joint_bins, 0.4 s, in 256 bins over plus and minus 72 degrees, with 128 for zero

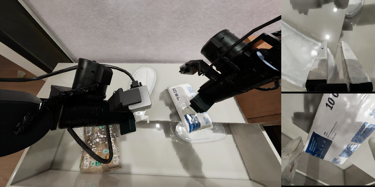R joints 28 112 -104 48 -11 -13, 399 -160 62, 2 10 -99, 59 -80 -7, 101. L joints -35 105 -69 -5 -18 49, 360 26 80, 13 -70 -70, -98 -19 1, 21. Camera 294 30 359, 45 1 -89, -2 -100 -3

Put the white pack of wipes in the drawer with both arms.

95 132 124 135 193 40 255 121 139 114 130 133 125 56
